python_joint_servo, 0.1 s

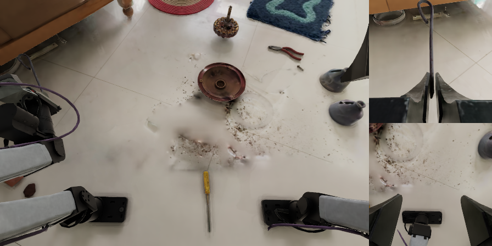R joints -11 86 110 -87 -6 -10, 276 -353 306, 47 1 -88, 1 -100 -1, 87. L joints 28 83 17 64 -3 0, 334 499 137, 86 51 -4, 52 -86 0, 8. Camera 42 23 580, 40 2 -91, 2 -100 -1
right.servo_j([-0.199, 1.493, 1.914, -1.514, -0.105, -0.179])
right.gripper.move(0.087)
left.servo_j([0.495, 1.444, 0.291, 1.119, -0.046, -0.006])
left.gripper.move(0.008)

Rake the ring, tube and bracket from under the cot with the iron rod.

left.servo_j([0.628, 1.533, 0.348, 1.270, 0.031, 0.002])
left.gripper.move(0.000)
